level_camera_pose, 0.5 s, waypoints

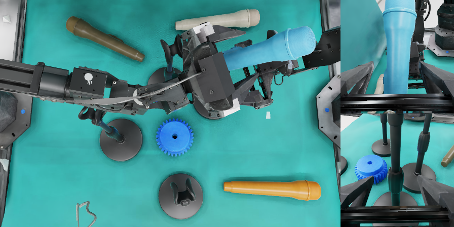R 110 673 202, -93 28 -25, -26 0 97, 69. L 130 496 203, 86 24 45, 36 34 -87, 70. Camera 798, -1 98 20, 100 1 0
R528668300407528475474500597069 L532624301586524545536534413070

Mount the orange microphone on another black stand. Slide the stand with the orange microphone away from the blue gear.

R539668303407528475474499596070 L522620295586523545536534413070
